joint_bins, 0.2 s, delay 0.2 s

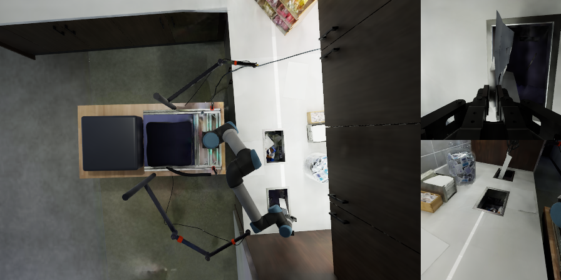R joints -241 -59 67 -107 -72 28, 544 -551 210, 34 1 -94, -94 -5 -34, 9. Camera -7 65 1994, 0 -3 -100, 100 -1 0

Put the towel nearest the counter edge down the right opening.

128 132 144 108 128 128 1
